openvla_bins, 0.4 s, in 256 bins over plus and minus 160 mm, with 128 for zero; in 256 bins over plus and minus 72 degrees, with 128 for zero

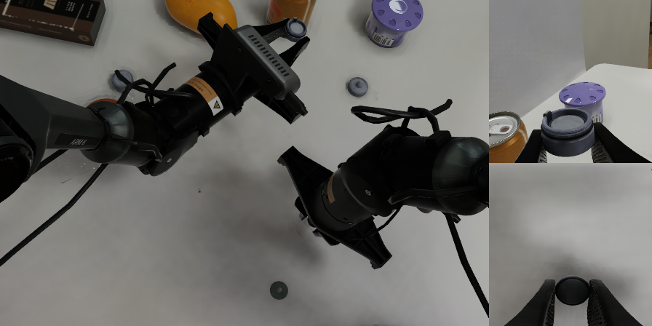R 89 70 699, -17 29 94, 66 75 -12, 18. L 57 -154 689, 71 -58 40, 68 72 -16, 26. Camera 708, 10 -38 -92

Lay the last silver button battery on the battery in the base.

148 60 103 122 132 153 10 128 128 128 128 128 128 10
